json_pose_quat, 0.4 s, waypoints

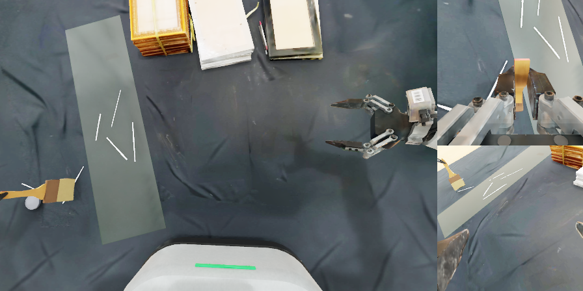R 400 -233 309, 18 90 -41, 90 -32 -31, 101. L 211 650 203, 61 -33 -72, 0 -91 42, 11. Camera 302 -1 701, 11 4 -99, 1 -100 -4
{"right": {"position": [0.400, -0.233, 0.309], "rotation": [0.412, -0.730, -0.414, -0.356], "gripper": 0.101}, "left": {"position": [0.211, 0.650, 0.203], "rotation": [0.203, 0.925, 0.070, 0.314], "gripper": 0.011}}

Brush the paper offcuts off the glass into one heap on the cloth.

{"right": {"position": [0.400, -0.233, 0.308]}, "left": {"position": [0.214, 0.639, 0.215], "rotation": [0.208, 0.923, 0.065, 0.316], "gripper": 0.000}}
